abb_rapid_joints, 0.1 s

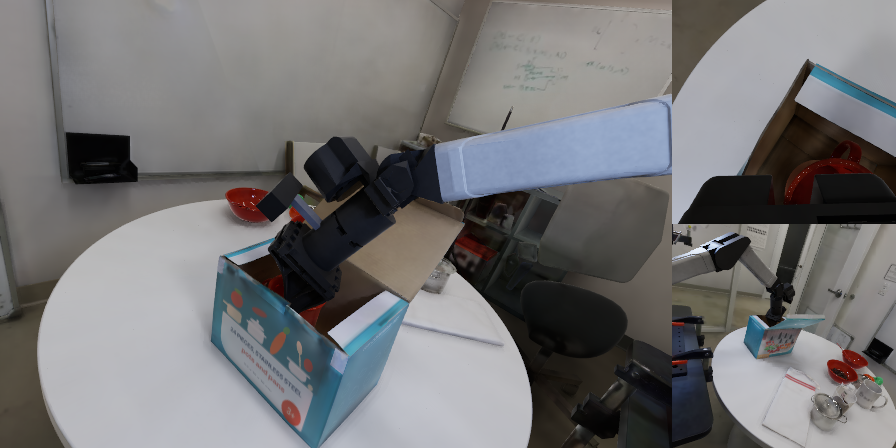R joints 12 151 122 -29 -15 -22, 567 146 114, 44 35 -83, 62 -78 -1, 3. Camera 321 420 419, 56 -72 -40, -70 -68 24
MoveAbsJ [11.8,151.4,122.0,-29.4,-14.8,-22.5], vmax, fine, tool0;
g_MoveTo 3.5;

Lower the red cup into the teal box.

MoveAbsJ [11.1,154.9,121.9,-26.5,-15.0,-22.7], vmax, fine, tool0;
g_MoveTo 0.0;
